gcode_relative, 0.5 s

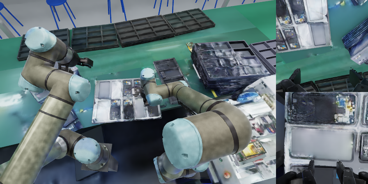R 365 -10 73, 0 0 -100, 98 18 0, 44. L 371 331 421, 47 1 -88, 0 100 1, 88. Camera -115 10 976, 53 3 -85, 7 -100 0

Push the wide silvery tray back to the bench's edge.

T1 G91 G1 X-66.9 Y11.9 Z-7.2 A0.0 B0.1 C-1.3 S44.4
